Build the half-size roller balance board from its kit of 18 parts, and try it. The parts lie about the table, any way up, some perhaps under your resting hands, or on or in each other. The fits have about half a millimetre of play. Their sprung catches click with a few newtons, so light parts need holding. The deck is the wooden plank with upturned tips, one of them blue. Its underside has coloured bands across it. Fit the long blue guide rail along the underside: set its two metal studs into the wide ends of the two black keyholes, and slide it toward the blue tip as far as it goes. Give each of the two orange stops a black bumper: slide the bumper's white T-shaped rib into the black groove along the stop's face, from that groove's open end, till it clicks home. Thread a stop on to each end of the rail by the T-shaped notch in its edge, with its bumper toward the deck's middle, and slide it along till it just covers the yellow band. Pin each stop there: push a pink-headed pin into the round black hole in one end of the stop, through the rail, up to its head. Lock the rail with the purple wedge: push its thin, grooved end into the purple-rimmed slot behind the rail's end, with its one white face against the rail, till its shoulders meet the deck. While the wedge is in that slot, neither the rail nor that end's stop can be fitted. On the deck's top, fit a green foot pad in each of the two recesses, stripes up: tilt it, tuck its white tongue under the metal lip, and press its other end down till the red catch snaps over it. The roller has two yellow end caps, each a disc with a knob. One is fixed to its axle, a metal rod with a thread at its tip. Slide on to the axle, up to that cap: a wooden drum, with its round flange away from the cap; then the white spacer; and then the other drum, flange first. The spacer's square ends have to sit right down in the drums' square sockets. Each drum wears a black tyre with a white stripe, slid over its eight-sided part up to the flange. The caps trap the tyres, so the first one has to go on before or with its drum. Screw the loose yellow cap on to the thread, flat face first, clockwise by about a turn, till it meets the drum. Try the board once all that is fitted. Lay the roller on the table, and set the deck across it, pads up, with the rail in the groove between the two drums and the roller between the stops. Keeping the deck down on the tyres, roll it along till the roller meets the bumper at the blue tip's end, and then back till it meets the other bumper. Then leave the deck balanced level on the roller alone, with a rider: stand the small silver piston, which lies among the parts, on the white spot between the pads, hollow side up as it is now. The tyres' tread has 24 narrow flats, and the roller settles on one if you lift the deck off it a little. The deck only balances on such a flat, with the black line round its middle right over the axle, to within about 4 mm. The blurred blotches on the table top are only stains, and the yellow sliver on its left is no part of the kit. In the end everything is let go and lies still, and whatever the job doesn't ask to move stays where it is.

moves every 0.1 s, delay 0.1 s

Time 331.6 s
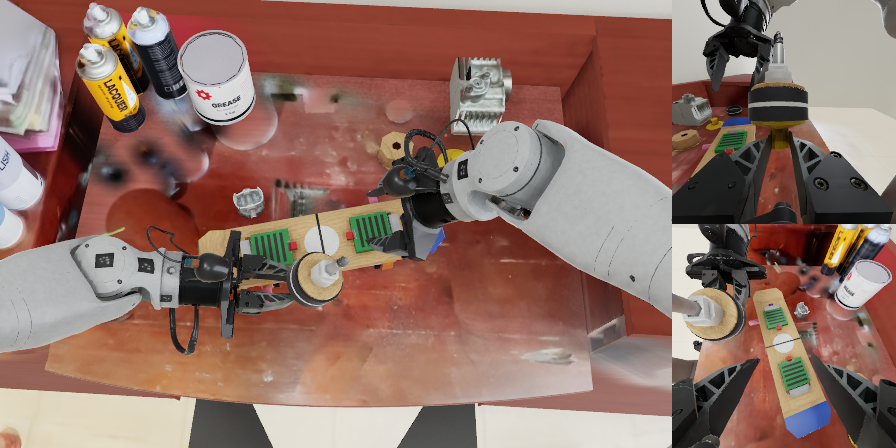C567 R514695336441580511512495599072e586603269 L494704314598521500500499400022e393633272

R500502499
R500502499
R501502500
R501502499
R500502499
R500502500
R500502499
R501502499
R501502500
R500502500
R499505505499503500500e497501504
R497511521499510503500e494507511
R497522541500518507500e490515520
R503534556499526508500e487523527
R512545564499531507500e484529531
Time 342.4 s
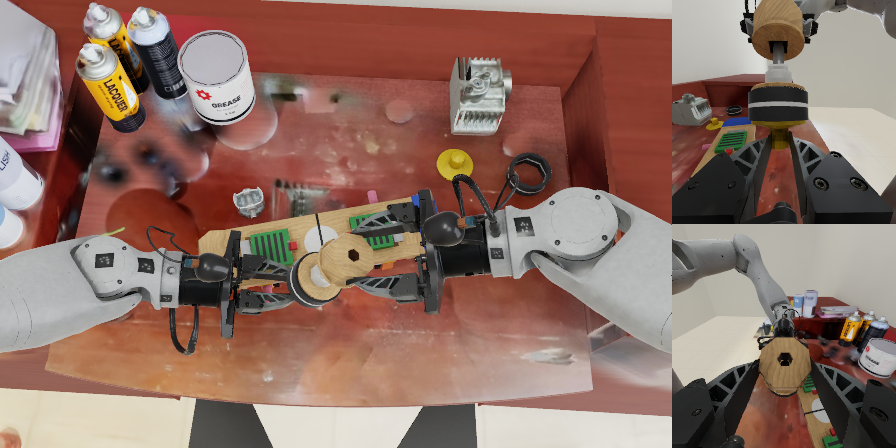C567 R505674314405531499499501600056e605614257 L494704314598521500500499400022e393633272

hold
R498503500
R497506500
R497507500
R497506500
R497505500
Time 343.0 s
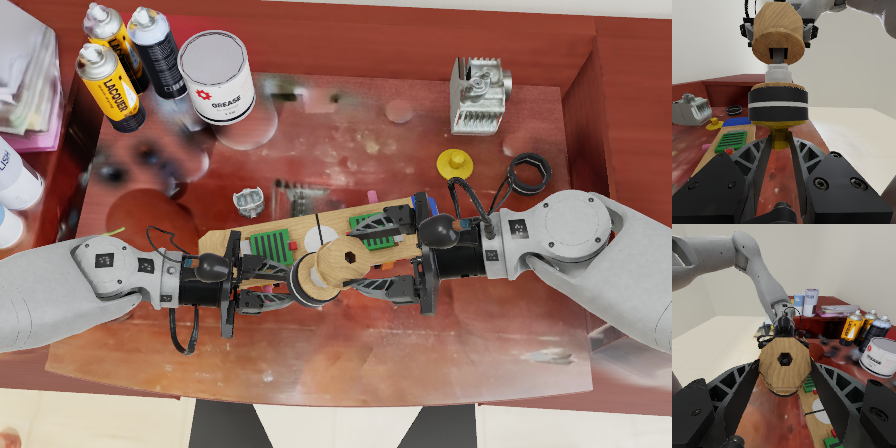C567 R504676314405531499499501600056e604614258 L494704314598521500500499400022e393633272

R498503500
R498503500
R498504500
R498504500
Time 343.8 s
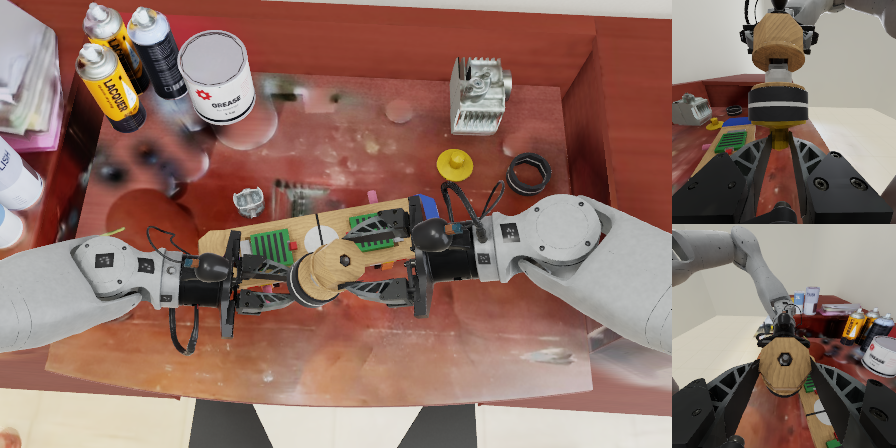C567 R502679314405531499499501600056e603615260 L494704314598521500500499400022e393633272

R498503500
R499502500
R499502500
R499503500
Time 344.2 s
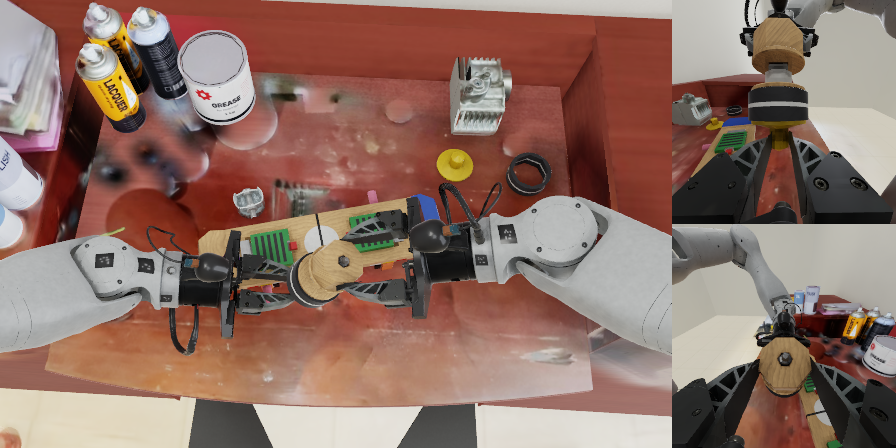C567 R502679314405531499499501600056e603615261 L494704314598521500500499400022e393633272

R498503500
R498503500
R499503500
R499503500
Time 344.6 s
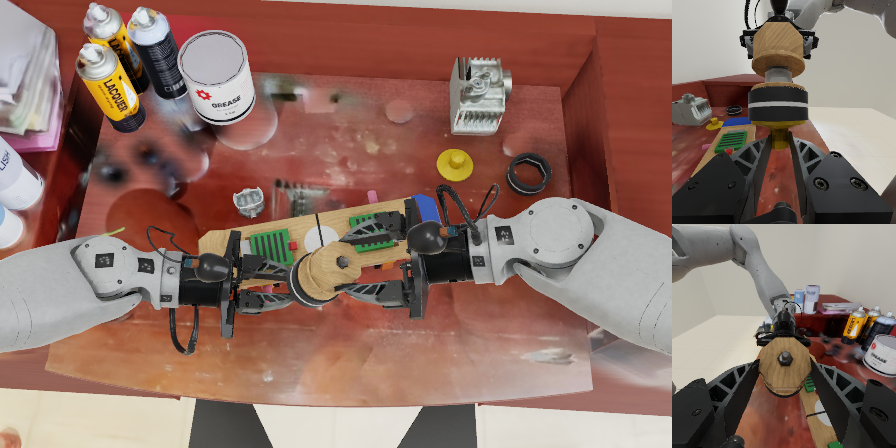C567 R501681314405531499499501600056e603615261 L494704314598521500500499400022e393633272

hold
hold
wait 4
R500501500501500501490
R500501500501500501514
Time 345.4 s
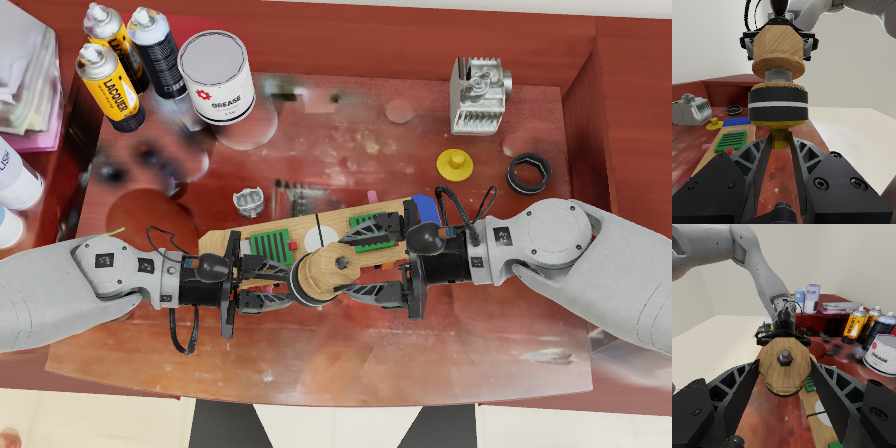C567 R501681314405531499499500600056e603616262 L494704314598521500500499400022e393633272

R500501500500500501512
R500500500499500500509
hold
hold
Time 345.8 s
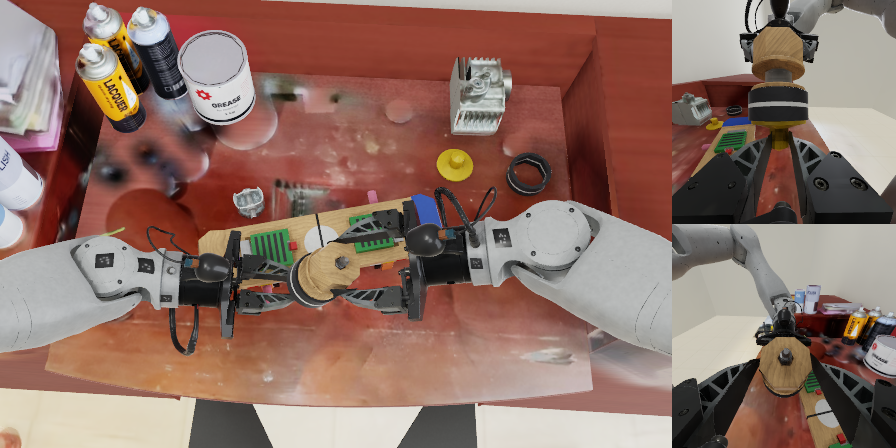C567 R501682314405530499499500600066e603616262 L494704314598521500500499400022e393633272

hold
R506497500
R511496501
R515496502
R514496502
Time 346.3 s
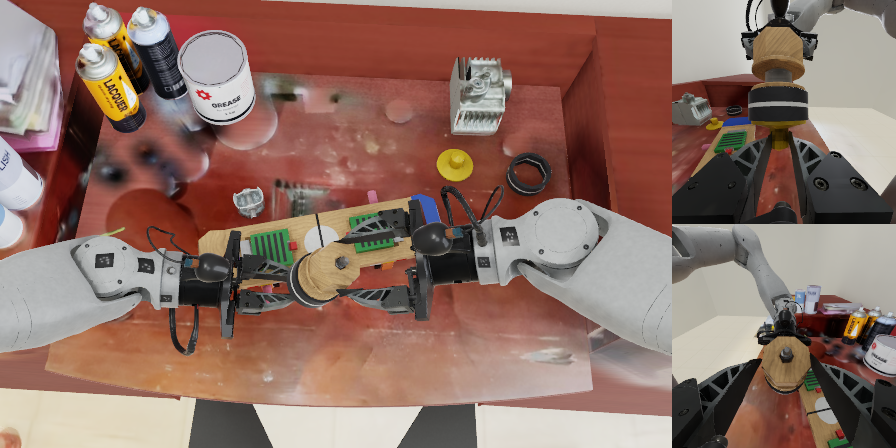C567 R504680314405530498499501600066e604616260 L494704314598521500500499400022e393633272

R512493502
R510490501
R510488501
R510488502
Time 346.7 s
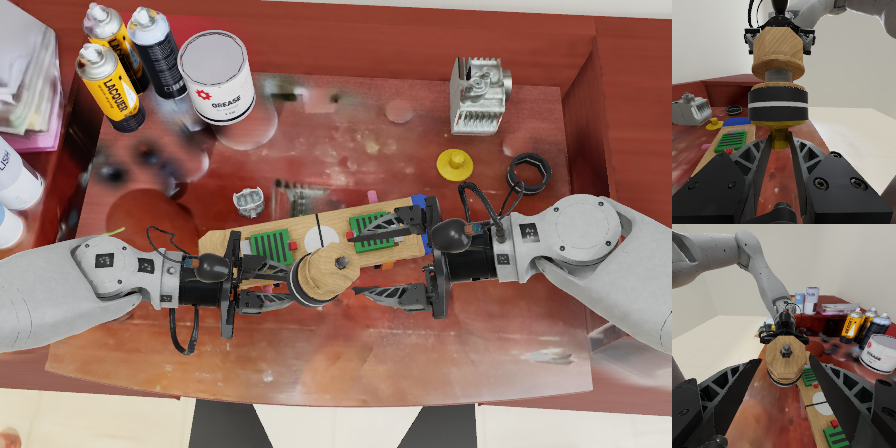C567 R508677313405531498498501600066e606616256 L494704314598521500500499400022e393633272

R508492502
R504490501501501501516
R501487500500501501516
R500485500500500500508
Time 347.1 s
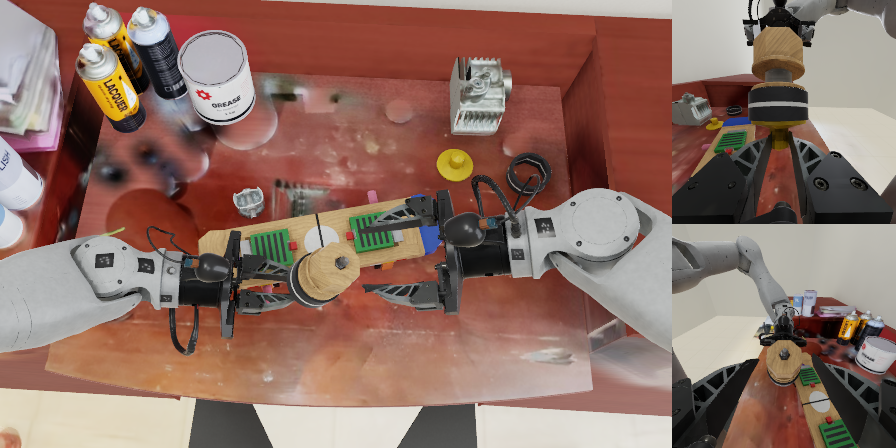C567 R510673314405531499499500600077e607615254 L494704314598521500500499400022e393633272

R500485500
R500484500
R500485500
R500491500
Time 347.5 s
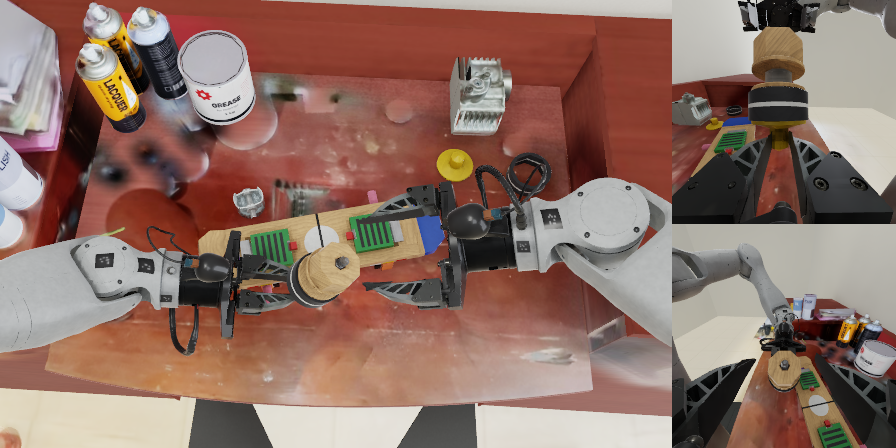C567 R510667314405531499499500600082e607614251 L494704314598521500500499400022e393633272

R500496500
hold
hold
R500500503499502501500e501501500
R500502514497507502500e499500503
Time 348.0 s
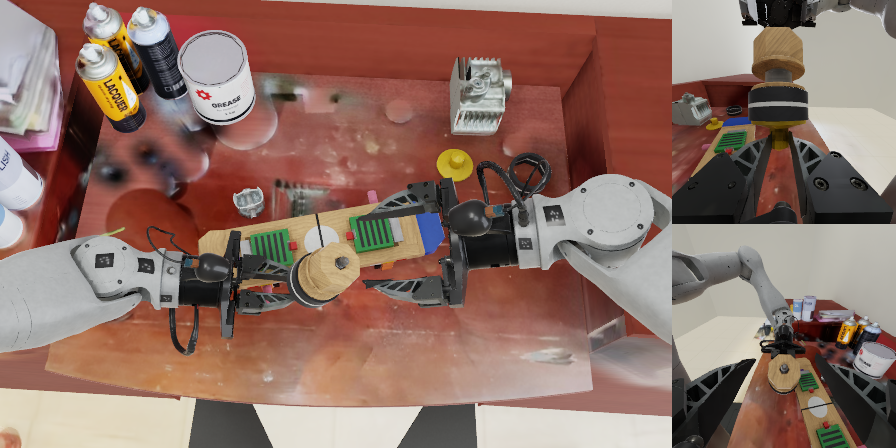C567 R510666314405531500500500600082e607613251 L494704314598521500500499400022e393633272

R501507530495513502500e495499507
R504515545492519501500e492497513
R509523557490525501500e489497516
R518533564489529500500e487498519
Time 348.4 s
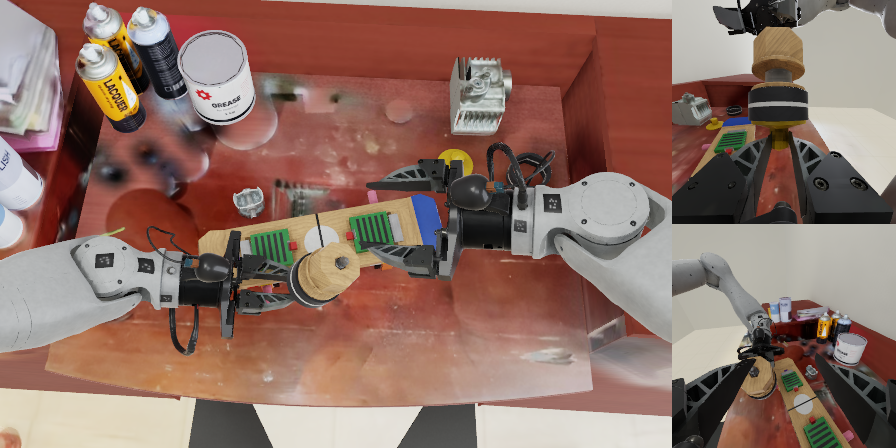C567 R512669330406528519522509597082e605613254 L494704314598521500500499400022e393633272

R529543568488533498500e486499521
R541552569487536495500e484500522
R553561563486536492500e482501524
R563566553486536490500e481503524
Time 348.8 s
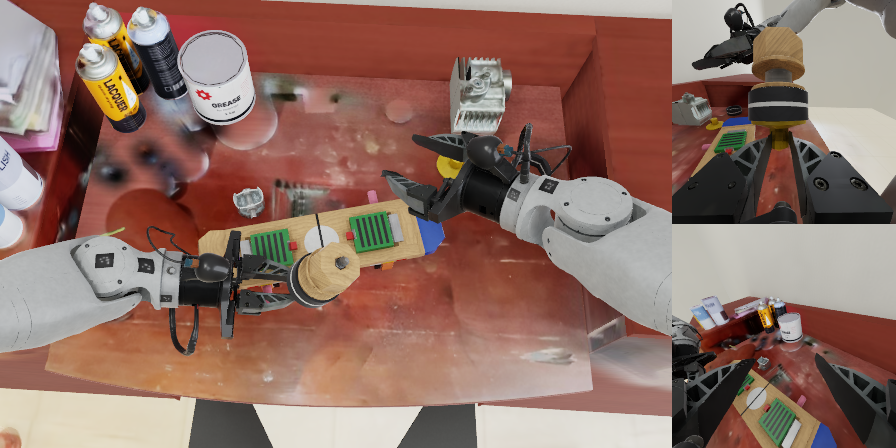C567 R527686359427537557567522571082e599612263 L494704314598521500500499400022e393633272

R571568540487536489500e481505524
R575566527487535487500e481506523
R575561514488532486500e482508521
R569551503489528487500e483508519
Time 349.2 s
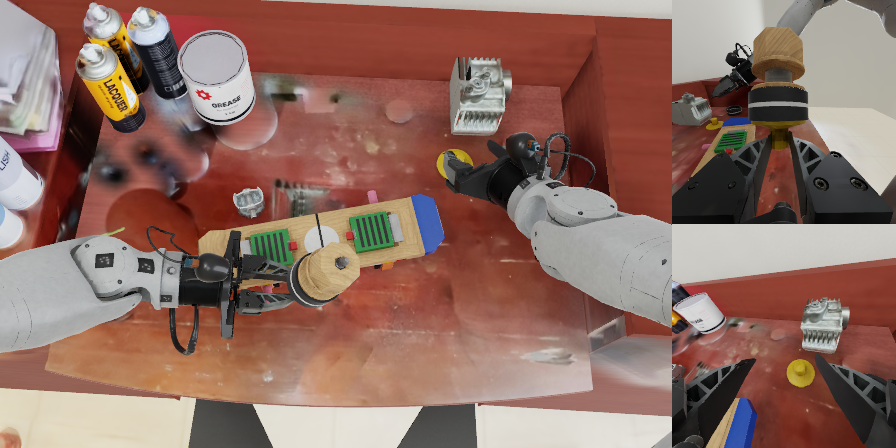C567 R562715374478560576597517515082e591614273 L494704314598521500500499400022e393633272

R562543495490524487500e485508516
R551533492492519489500e487507513
R537523491494513492500e490506510
R523513494497507495500e494504506
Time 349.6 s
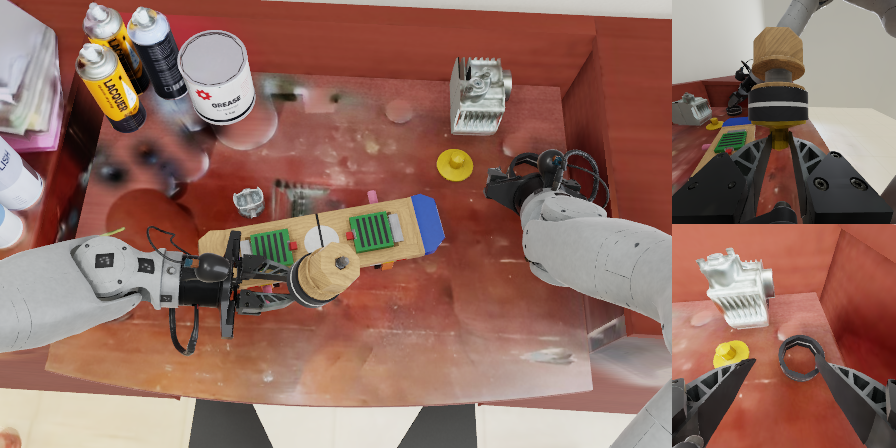C567 R582728371507570571599504487082e587617279 L494704314598521500500499400022e393633272

R509506497499503498500e498502502
R503503498
hold
hold
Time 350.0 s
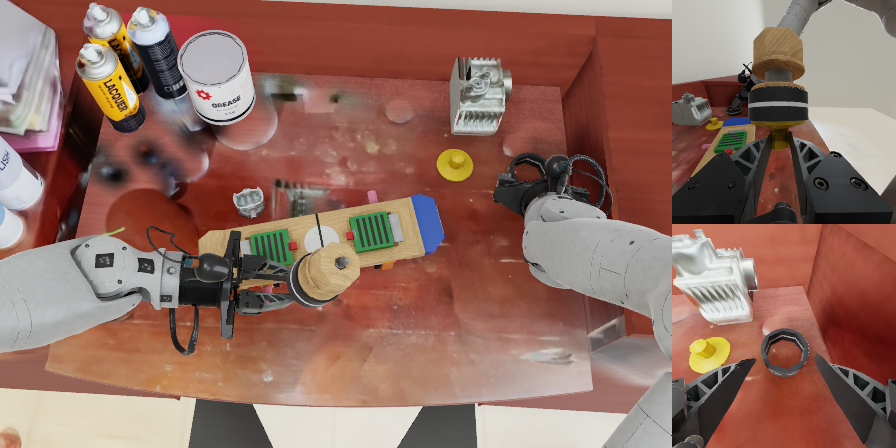C567 R586730370512571569598501483082e586618280 L494704314598521500500499400022e393633272

hold
R501505504
R501509508
R501510510
R500509510
R500509510
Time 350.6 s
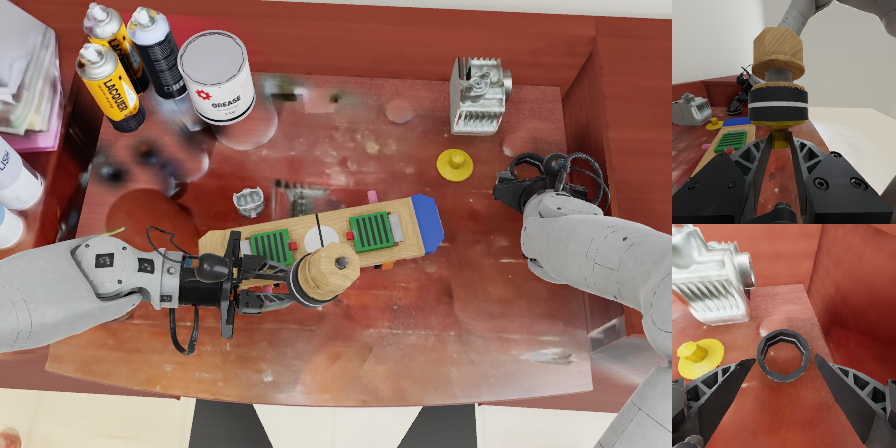C567 R587733373512571569598500482082e585621282 L494704314598521500500499400022e393633272

R500509509500499500500
R500506506
R500503504
R499502504
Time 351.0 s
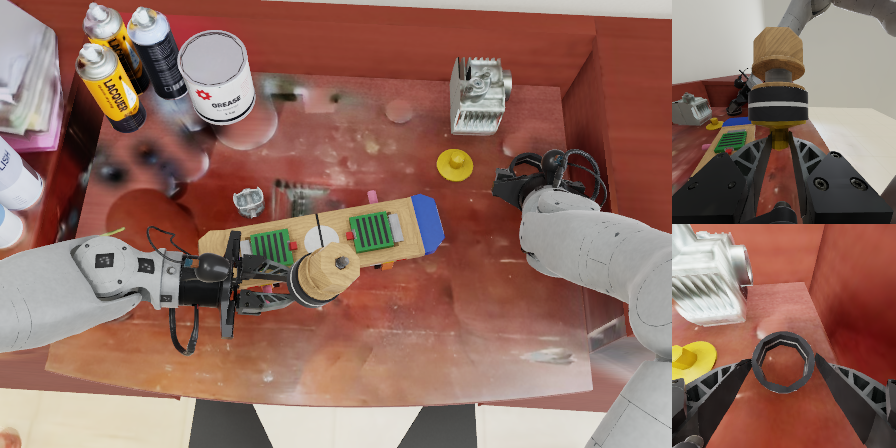C567 R587736376512571569598500483082e584624284 L494704314598521500500499400022e393633272

R499502502500499500460
R499501501500499500460
R499500500500500500460
R499500500500500500460
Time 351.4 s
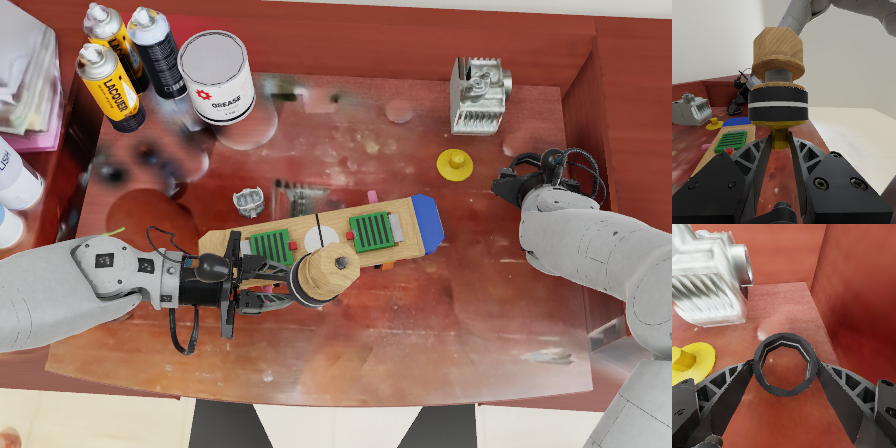C567 R587737376512571569599501483070e584625284 L494704314598521500500499400022e393633272

R499500500500500500460
R499494500
R499488500
R500484501
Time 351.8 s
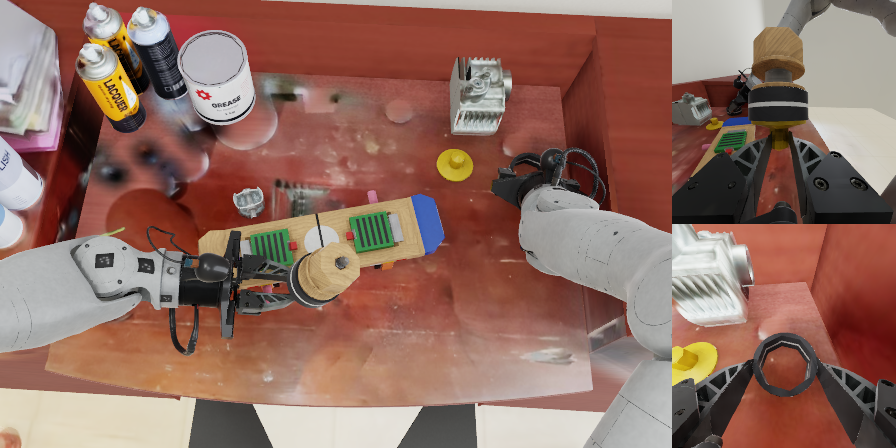C567 R586735376511571569599501483070e584623284 L494704314598521500500499400022e393633272

R501484501
R502484500
R502484500
R502489500
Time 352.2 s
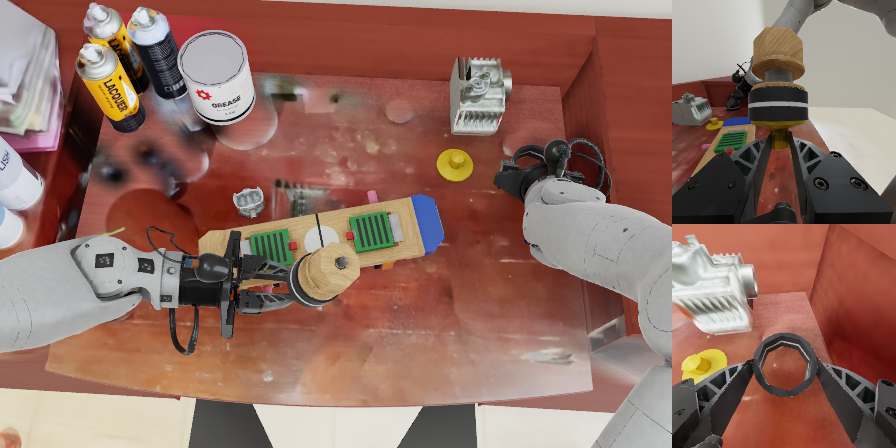C567 R586729377511571569599500483070e584620282 L494704314598521500500499400022e393633272

R501495500
hold
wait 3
R497495501500498501490e502497497
R483482502501492504490e506490491
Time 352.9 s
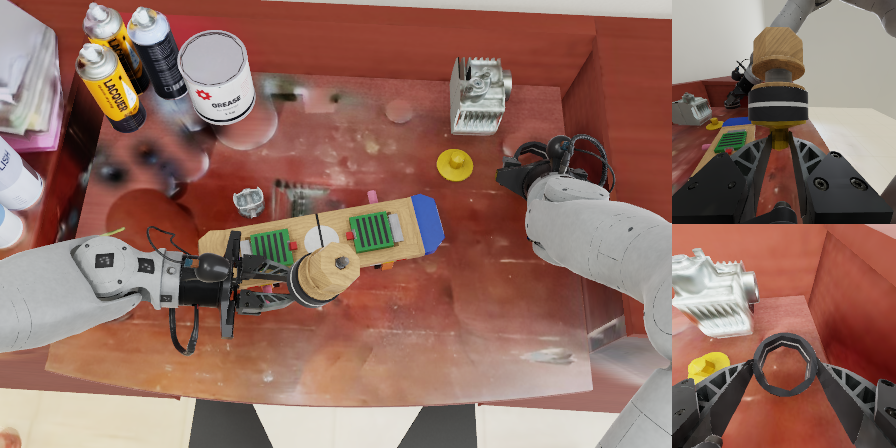C567 R586727376511571569599501484070e585617280 L494704314598521500500499400022e393633272

R464463503503484508490e510481482
R448445498505477510490e515474474
R437431488505472512490e518472466
R432423475505469513490e520473460
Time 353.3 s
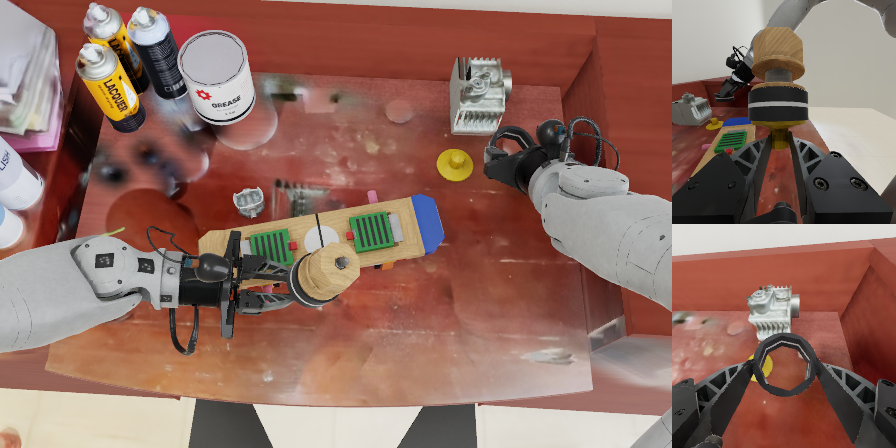C567 R566708375478568570597515517070e590609270 L494704314598521500500499400022e393633272

R433420462505468511490e520476456
R438425450504468509490e519481456
R447433444504470507490e517487458
R460446446504475505490e515492464
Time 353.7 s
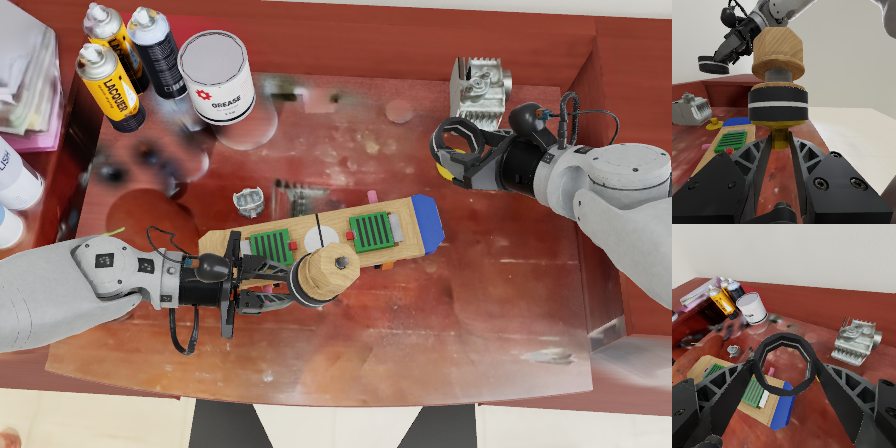C567 R542682359443559556580524555070e596602256 L494704314598521500500499400022e393633272

R471460455503481503490e511496472
R484476472502488501490e506498483
R494490489501495500490e502499493
R498498498
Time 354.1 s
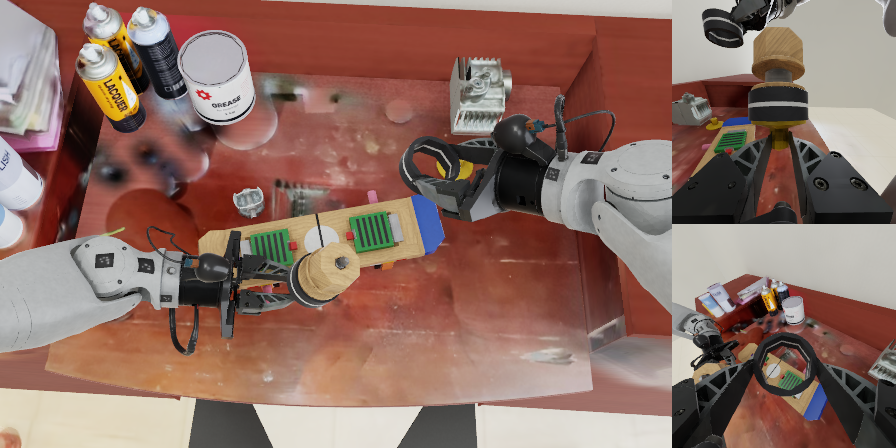C567 R531668344429556543563525573070e600600245 L494704314598521500500499400022e393633272

hold
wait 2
R496500498501498501490e501502502
R485499496503492503490e501506509
R471498491505484506490e501511519
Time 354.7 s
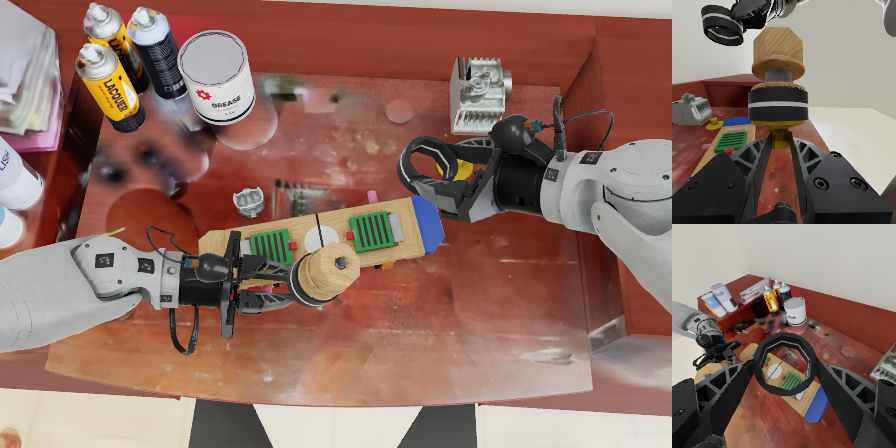C567 R529667343427554541561524576070e600601246 L494704314598521500500499400022e393633272

R462498486507478508490e501517526
R460499478509473510490e501522530
R463501470509470511490e502527531
R472505465509469511490e502531530
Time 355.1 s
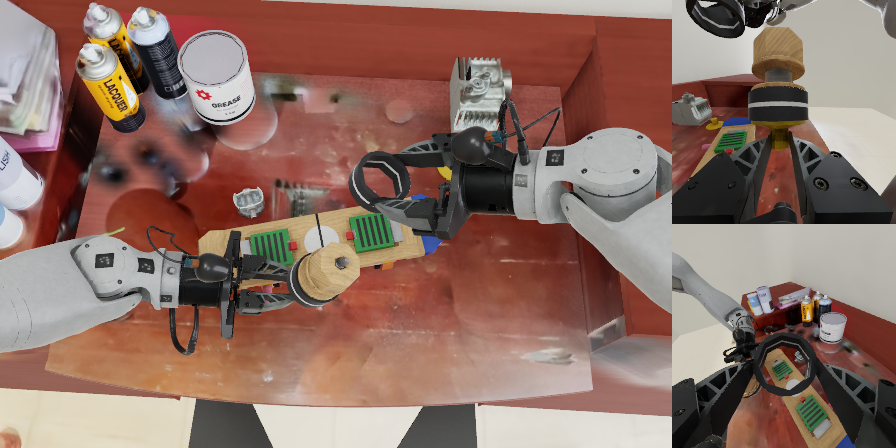C567 R513666335411541518527518594070e601608256 L494704314598521500500499400022e393633272

R482508463509470511490e502533527
R492512465509474510490e502532522
R499514471508478508490e502529517
R503513478506483506490e501524513
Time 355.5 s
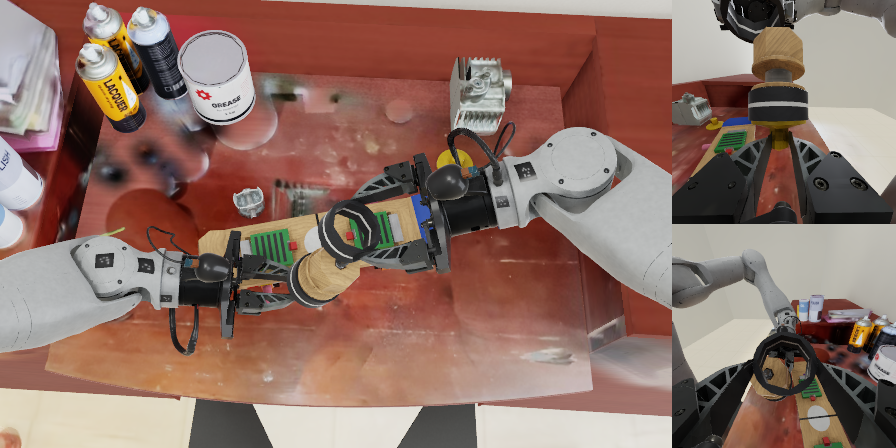C567 R506669319406528483483505599070e602619266 L494704314598521500500499400022e393633272

R503509488503491504490e501515507
R502504496501497501490e501506502
hold
hold
